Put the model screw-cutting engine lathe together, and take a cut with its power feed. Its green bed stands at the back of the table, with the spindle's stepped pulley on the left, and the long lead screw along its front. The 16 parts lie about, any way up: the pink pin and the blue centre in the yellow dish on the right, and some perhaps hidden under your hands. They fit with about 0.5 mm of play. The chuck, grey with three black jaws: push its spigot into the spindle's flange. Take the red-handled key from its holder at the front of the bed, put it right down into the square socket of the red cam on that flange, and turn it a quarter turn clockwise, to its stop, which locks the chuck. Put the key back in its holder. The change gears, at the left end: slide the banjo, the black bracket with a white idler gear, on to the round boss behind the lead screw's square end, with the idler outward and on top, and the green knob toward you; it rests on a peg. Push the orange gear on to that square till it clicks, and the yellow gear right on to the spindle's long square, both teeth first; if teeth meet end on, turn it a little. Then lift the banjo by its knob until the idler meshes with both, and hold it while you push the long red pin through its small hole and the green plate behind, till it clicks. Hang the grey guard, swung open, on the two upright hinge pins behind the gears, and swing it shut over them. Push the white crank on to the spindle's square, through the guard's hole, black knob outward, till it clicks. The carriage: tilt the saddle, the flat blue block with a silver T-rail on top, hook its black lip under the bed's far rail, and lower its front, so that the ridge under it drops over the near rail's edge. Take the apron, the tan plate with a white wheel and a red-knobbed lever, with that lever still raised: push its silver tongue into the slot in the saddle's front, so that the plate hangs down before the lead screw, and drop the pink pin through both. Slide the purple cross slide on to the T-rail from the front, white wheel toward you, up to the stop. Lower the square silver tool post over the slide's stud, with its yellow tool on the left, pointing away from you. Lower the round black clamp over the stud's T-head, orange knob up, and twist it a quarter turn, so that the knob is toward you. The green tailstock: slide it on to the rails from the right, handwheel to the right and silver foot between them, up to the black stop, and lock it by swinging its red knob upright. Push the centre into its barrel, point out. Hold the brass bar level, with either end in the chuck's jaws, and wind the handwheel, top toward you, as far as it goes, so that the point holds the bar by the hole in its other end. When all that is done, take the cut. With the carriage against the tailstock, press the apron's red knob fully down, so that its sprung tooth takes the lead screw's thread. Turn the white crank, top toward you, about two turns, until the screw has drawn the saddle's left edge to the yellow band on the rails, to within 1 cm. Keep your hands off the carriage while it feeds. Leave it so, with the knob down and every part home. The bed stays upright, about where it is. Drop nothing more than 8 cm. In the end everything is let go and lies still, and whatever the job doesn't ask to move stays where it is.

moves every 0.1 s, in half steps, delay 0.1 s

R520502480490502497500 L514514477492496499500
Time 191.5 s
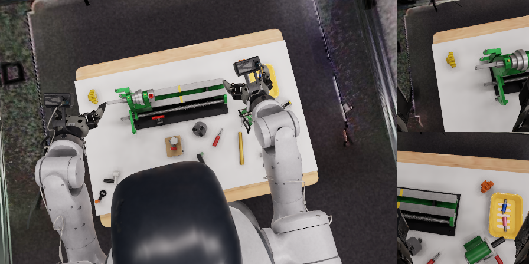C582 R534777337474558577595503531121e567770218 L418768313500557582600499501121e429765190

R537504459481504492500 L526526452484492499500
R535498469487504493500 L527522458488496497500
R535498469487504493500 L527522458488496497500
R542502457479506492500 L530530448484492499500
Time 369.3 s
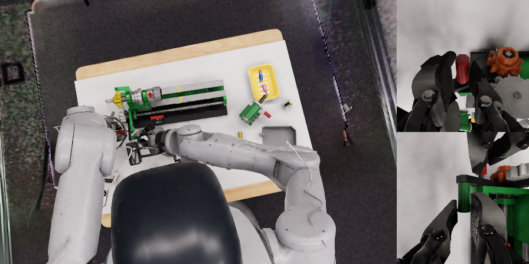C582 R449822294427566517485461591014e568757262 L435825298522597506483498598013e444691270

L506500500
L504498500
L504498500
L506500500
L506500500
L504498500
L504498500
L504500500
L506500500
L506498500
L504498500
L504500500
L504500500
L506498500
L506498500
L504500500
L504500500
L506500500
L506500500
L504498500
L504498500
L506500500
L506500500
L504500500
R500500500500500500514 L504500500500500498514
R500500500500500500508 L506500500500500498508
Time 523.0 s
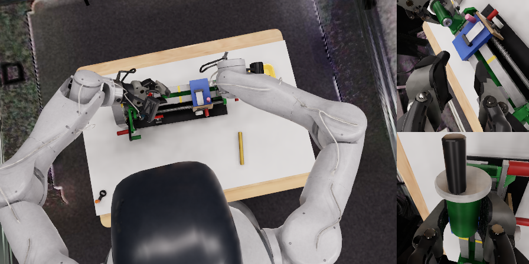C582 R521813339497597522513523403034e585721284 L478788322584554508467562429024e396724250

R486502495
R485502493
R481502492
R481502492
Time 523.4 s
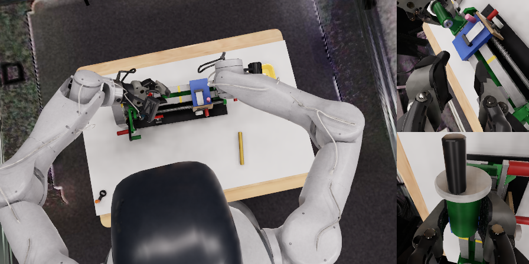C582 R520813339498597522513522403034e584721284 L478788322584554508467562429024e396724250

R500500500500500500490
hold
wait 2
R496502498498500506490
R494502498495498512490
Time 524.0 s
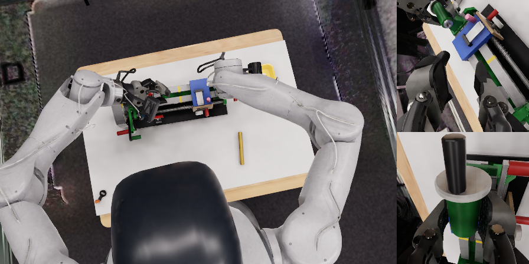C582 R520813339498597522513522403034e583721284 L478788322584554508467562429024e396724250

R500500500500500500490
R500500500500500500490
hold
hold
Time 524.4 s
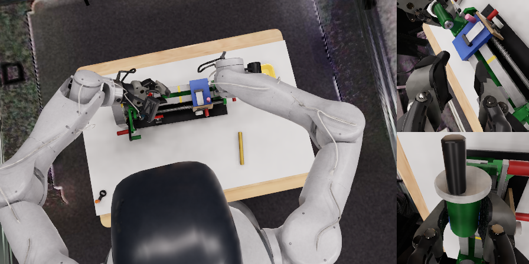C582 R519813339495598521514522403034e584721284 L478788322584554508467562429024e396724250

R506500500
R506500500
R500502500498500502490
R496502500496500504490
R492502499
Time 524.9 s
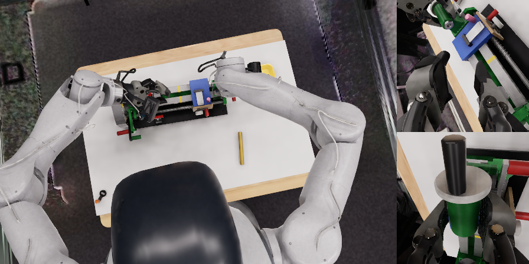C582 R519813339494598520514521403034e584721284 L478788322584554508467562429024e396724250

R500500500
hold
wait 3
R500500500500500500514
R500500500500500500508
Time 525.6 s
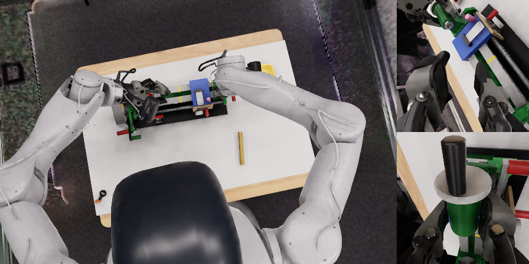C582 R519813339493598519514520403034e584721284 L478788322584554508467562429024e396724250

R500500500500500500505
hold
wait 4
R502476496
R503452490
